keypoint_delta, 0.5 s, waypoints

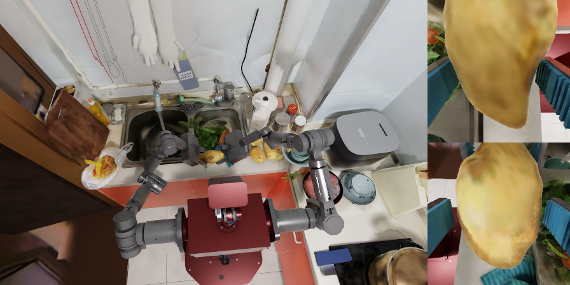R 7 1096 508, -70 71 -7, -11 -1 99, 74. L -69 1111 504, 51 86 4, 8 0 -100, 64. Camera 1408, -1 88 47, 100 1 0

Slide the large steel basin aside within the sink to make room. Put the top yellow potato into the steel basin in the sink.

R572466503504524541577539535 L422507533510499590447499533
